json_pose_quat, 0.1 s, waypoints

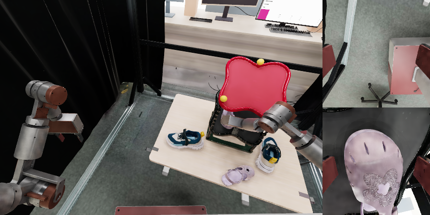R 581 -382 163, 65 0 -76, 18 97 16, 80. L 465 423 198, -3 2 -100, -2 -100 -2, 84. Base. Camera 60 -2 830, 69 -1 -72, -1 -100 0
{"right": {"position": [0.581, -0.382, 0.163], "rotation": [0.341, 0.115, 0.932, 0.044], "gripper": 0.080}, "left": {"position": [0.465, 0.423, 0.198], "rotation": [0.008, -1.000, 0.011, 0.013], "gripper": 0.084}, "base": [0.000, 0.000, 0.000]}

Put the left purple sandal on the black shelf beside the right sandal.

{"right": {"position": [0.549, -0.387, 0.166], "rotation": [0.313, 0.152, 0.934, 0.076]}, "left": {"rotation": [0.008, -1.000, 0.011, 0.012]}, "base": [0.000, 0.000, 0.003]}
